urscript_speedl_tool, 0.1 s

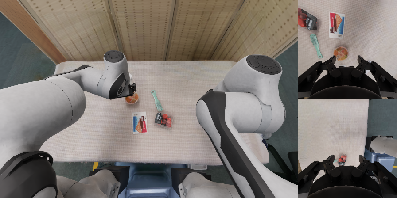R 239 574 181, -2 100 -3, -3 -3 -100, 85. L -156 711 344, -7 100 1, -98 -7 -18, 76. Camera 878, -2 92 40, 100 2 0

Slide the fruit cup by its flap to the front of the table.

speedl(in_tool([0.000, 0.000, 0.000, 0.00, 0.00, 0.00]), a=5) # right
rq_move(0) # right
speedl(in_tool([-0.124, -0.087, 0.116, -0.04, -0.07, 1.08]), a=5) # left
rq_move(41) # left
